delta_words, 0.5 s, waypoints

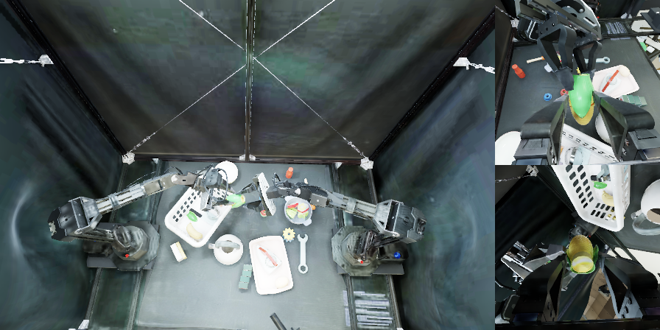R -9 966 352, -85 52 3, 35 63 -70, 42. L -43 955 355, 86 50 -11, -11 -3 -99, 33. Camera 1248, 1 89 45, 100 -1 0

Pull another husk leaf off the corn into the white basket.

R tipaway 0 close 42 L right 1 down 2 cw 1 tipleft 1 open 8
